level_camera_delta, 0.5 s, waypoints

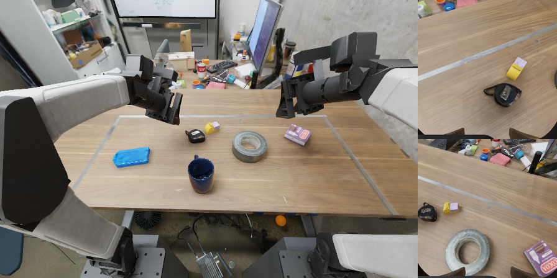R 238 323 414, -31 62 72, 92 1 39, 63. L -144 393 464, 31 71 63, 90 -1 -43, 62. Camera 545, -1 73 69, 100 1 0

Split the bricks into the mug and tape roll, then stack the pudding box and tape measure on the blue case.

R462536510496462502499 L554543544500536499501
